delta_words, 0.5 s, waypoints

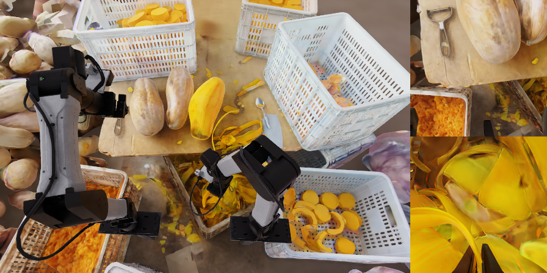R 65 913 283, -3 100 -1, 55 3 84, 7. L -287 542 416, 4 90 44, 100 -1 -6, 98. Camera 1214, 1 86 51, 100 -1 0

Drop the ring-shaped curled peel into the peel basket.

R left 8 down 9 away 10 tipaway 2 tipleft 1 open 31
